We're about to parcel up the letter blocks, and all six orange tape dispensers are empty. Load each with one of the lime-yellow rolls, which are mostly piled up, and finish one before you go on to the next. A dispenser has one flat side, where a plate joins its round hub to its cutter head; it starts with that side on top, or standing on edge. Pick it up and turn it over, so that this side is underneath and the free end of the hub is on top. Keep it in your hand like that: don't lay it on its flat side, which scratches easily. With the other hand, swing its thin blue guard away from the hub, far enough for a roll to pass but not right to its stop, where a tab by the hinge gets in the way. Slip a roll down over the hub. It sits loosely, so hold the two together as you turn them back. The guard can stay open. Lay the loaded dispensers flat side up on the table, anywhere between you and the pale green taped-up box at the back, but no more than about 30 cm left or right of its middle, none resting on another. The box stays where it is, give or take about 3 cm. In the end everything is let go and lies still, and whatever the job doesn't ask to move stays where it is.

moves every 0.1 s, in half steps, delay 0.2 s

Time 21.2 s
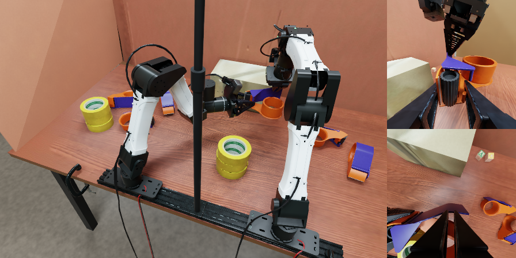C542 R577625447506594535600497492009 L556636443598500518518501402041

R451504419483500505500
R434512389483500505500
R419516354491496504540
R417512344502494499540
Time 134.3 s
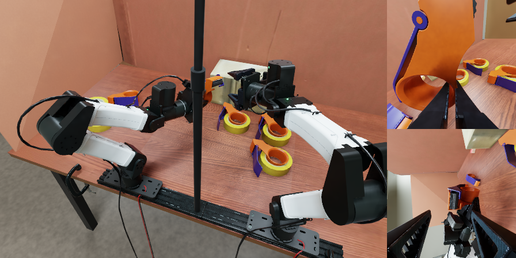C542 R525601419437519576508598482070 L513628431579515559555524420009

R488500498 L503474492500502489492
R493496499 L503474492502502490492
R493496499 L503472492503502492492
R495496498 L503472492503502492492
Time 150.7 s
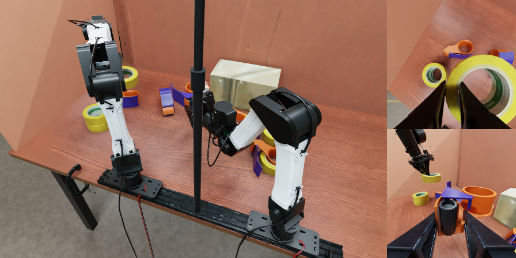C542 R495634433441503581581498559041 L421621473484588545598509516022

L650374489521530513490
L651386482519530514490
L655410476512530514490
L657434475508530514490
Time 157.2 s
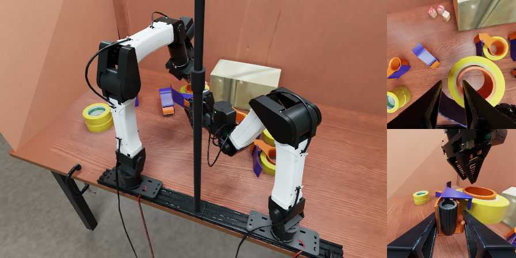C542 R495635433441505581581499559041 L491625460512592536586508450036

R500494500 L500504500
R500496500 L501502508500498504500
L502500514
R501494502500502504490 L505468513505500502500
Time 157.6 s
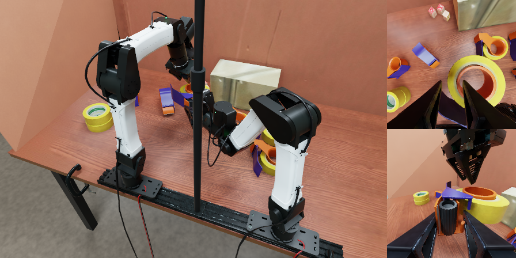C542 R495635433441503581581499559041 L491624460512593536586508450036

R500490506499502507490 L508440508510502502500
R506476534487508521490 L503436501519504499500
R510460561475514534490 L498448496523504499500
R524424594464520548490 L497448482542504487500
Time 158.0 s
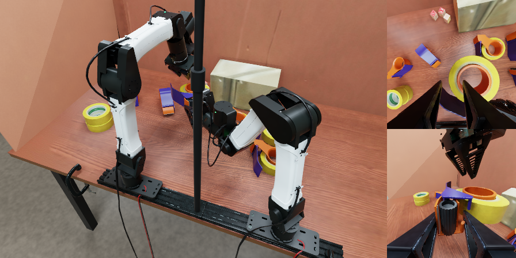C542 R495634434441505581581504559041 L490617460513591540587509451036

R540398616455526558490 L495442472559502475500
R551360606451528564490 L490448454565504464517
R555324585453528569490 L486458447567504459517
R551290539457526572490 L498488434562510457508
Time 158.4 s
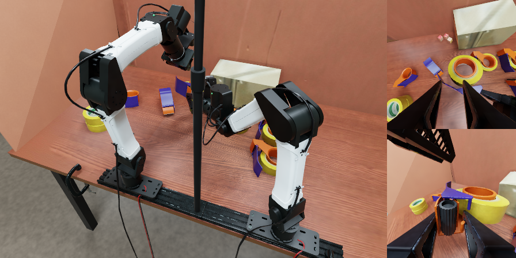C542 R500627452451522585584537539041 L490604458530564570588510454049

R546264507460522575490 L512512421558516456500
R534262462462520579490 L530532407551528457500
R527272435460518580490 L541542396549536458500
R509310403454516578490 L550538386547544461500
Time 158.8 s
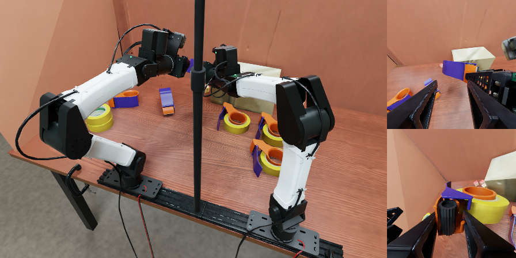C542 R507600454456535583573568510041 L491600445550517585586505449053

R495340389451514575490 L556532379544550464500
R485388398458510559490 L554514401535544470500
R470422408467504544490 L551506424526538478500
R473452435479500528490 L542510461512524493500
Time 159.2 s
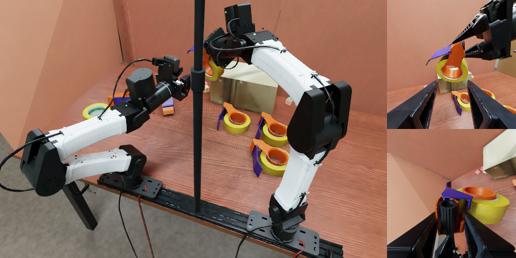C542 R509582441454543578552584485041 L497599428567480572574503432053

R483470459488498518490 L537516485504514500500
R494472476496500512490 L528524499499508507500
R499472481499500509490 L520528500497506508500
R499472481501500508490 L512522497498504505500
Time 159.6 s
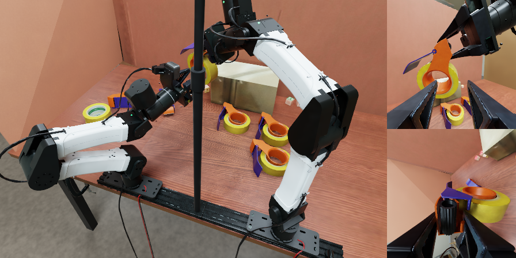C542 R505579435450546573544586476041 L502596423571471563567503426053

R499472481502498506490 L512522497498504505500
R499472481502498506490 L510522498498502505500
R499474483504498505490 L510522498498502505500
R499478487504498505490 L508518499
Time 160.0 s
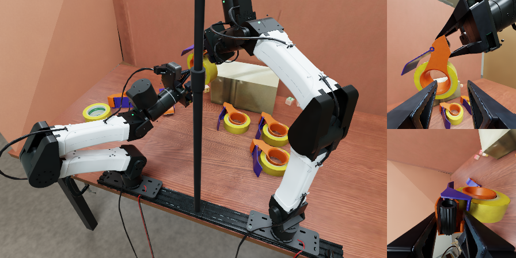C542 R505578434449546573543587476041 L502597423572471563566504425053

R501486491 L506510500
R499494498 L502504499
hold
hold
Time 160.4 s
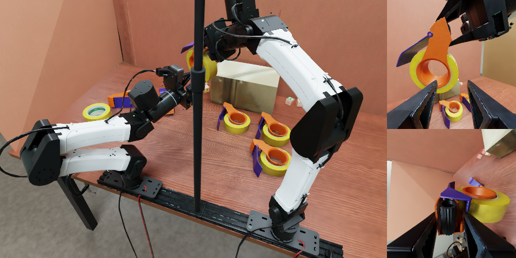C542 R505576432448543574542588477041 L503599423573473562566504425053

R499504503
R499504503
R499504503
R499504503
hold
R499504503
R499504503
R499504503 L500488506501498497500
R499504503 L499474513500496494500
R499504503 L513470527500496494500
R498504501 L523462538500496494500
R500504500 L536456545500498494500
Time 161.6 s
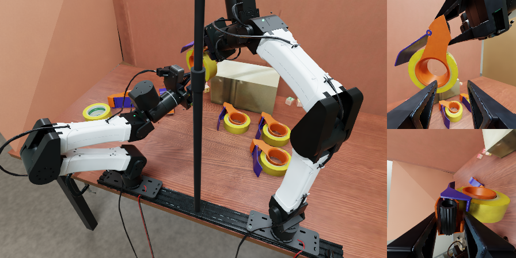C542 R505575432448543574541588478041 L505599424573473563566504425053

R501504502 L540454548501498491500
R501504502 L535460542501498493500
R501504502 L526468537
R501504502 L514468522
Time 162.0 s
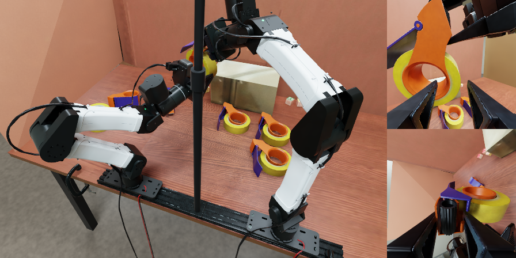C542 R505575432448543574542588478041 L512599431573475563566504425053

L509468511502500495500
R498504501 L505480507501500497460
R498504501 L506488504499500498460
L508490503499502498468
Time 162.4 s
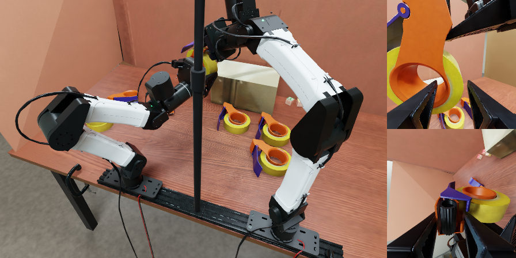C542 R505576432449544574542588477041 L513598433572474564567504426033

L502490506495500493470
L502490506493500494470
L502490506493500494470
R499500498499500503518 L502488506495500493490
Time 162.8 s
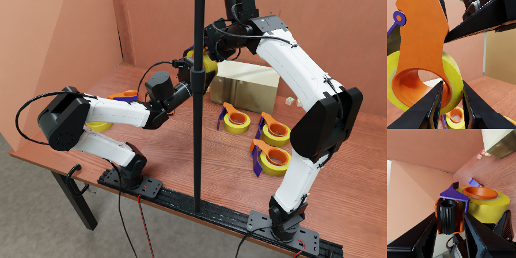C542 R505576432448544574543588478041 L514598432573475563566507425031

R499500498498500501518 L502488506495500493490
R515498489498500501516 L502490506493500494490
R534506477493502494500 L499478503502500495473
R544490455496502495500 L503476501506502500473
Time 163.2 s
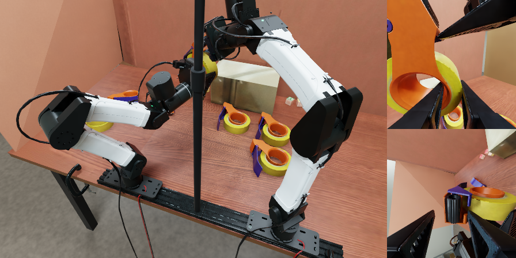C542 R505574432446541574541589480057 L514601433574479564566502425028

R555480444498506494500 L504476498508502503473
R545486453498504494500 L506504504500502522490
R533498469495504493500 L506530510493504540490
R518516490492504492500 L491554510486504554490
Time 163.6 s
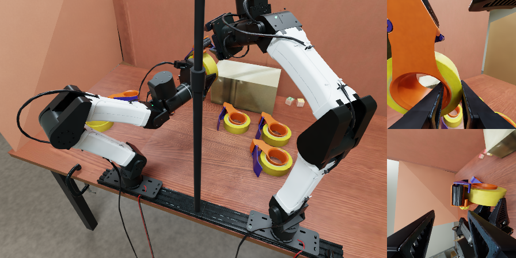C542 R510568424446539574539590481057 L516604434575486565566502425028

R512526502492504492500 L477556512484504559490
R507526501492504492500 L461556505482504560490
R502526499492502492500 L453558502481504562490
R502526499492502492500 L444562495478506561490
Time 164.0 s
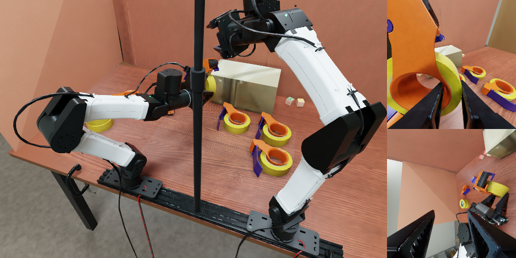C542 R511567422446539574539590481057 L510629435569540561563509423028

R507526501492502492500 L439568495474508563490
R507526501492502492500 L434576487470510563490
R507526501492504492500 L431582481465512562490
R505526502492504492500 L429582471461512557490
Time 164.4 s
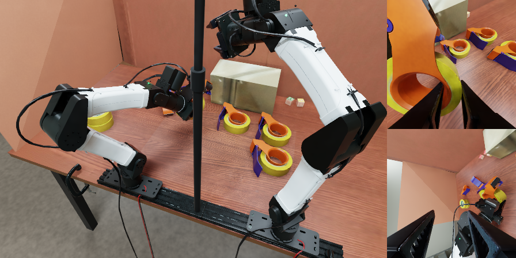C542 R511567422446539574539590481057 L497647430545578543557512419028

R507526501492504492500 L428582467459512556490
R506522504495504493500 L440572471466510543490
R504516505496502495500 L455564480475508532490
R504516505 L474538494487506516490
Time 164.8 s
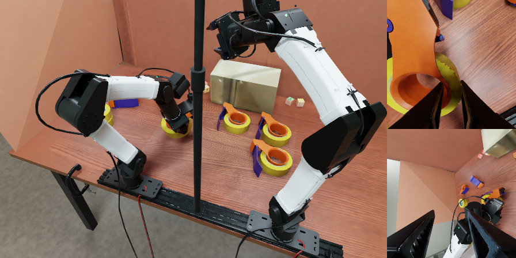C542 R511568421446542573540589479057 L486663422520596518551505414028

R502512506 L481526497493504509490
R502510506 L487514499498504505490
R502510506 L488512498
R500510504 L488510498
